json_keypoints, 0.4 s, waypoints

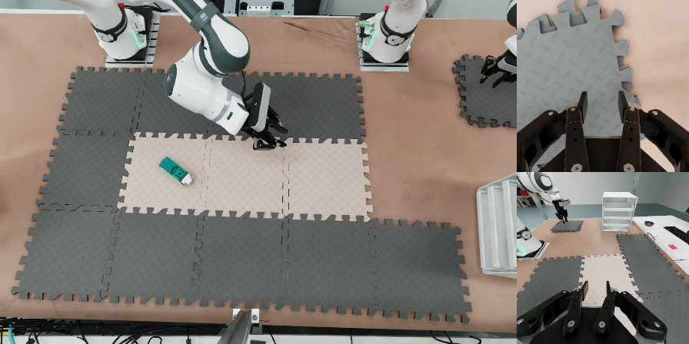R 488 99 228, 9 76 -65, 99 -12 0, 42. L 194 847 90, 7 -5 -100, -38 -93 2, 42. Camera 872 45 1041, -32 -2 -95, -2 100 -1
{"right": {"points": [477.2, 8.7, 305.5, 457.6, 103.3, 227.7, 519.2, 95.6, 227.7]}, "left": {"points": [186.3, 853.2, 209.6, 182.7, 818.7, 90.6, 206.1, 876.2, 89.4]}}

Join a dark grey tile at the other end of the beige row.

{"right": {"points": [477.3, 8.9, 305.7, 457.6, 103.3, 227.8, 519.3, 95.7, 227.8]}, "left": {"points": [81.4, 885.0, 212.5, 96.2, 854.2, 93.3, 96.5, 916.4, 93.6]}}
